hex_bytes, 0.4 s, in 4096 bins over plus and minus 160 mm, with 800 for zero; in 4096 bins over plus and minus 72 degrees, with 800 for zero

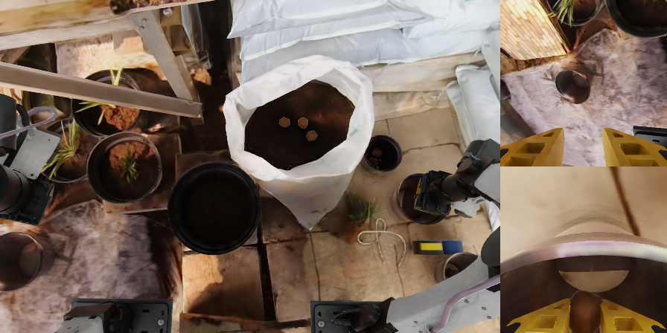R 428 811 102, 0 100 -3, -30 -3 -95, 16. L -354 491 67, -39 92 7, 88 40 -25, 25. Camera 881, -1 97 22, 100 1 0

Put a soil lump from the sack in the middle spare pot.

8157D484781D807800DFE800800800800800800B90
